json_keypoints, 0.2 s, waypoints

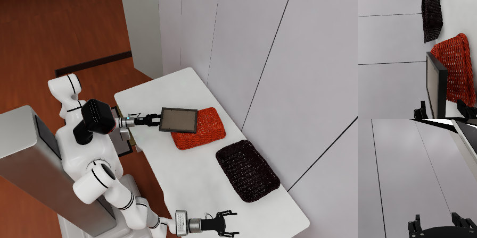R 399 -478 227, 80 -44 40, -39 -90 -21, 62. L 359 194 96, 94 -35 0, 0 1 -100, 62. Camera 86 -623 1305, 25 52 -81, 90 -43 0
{"right": {"points": [302.9, -424.6, 178.8, 414.8, -441.2, 236.0, 382.8, -514.6, 218.7]}, "left": {"points": [246.5, 236.6, 95.9, 359.0, 194.9, 55.0, 358.7, 194.0, 137.0]}}

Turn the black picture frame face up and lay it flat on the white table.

{"left": {"points": [261.5, 233.0, 96.1, 374.1, 191.5, 62.1, 373.6, 190.2, 129.9]}}
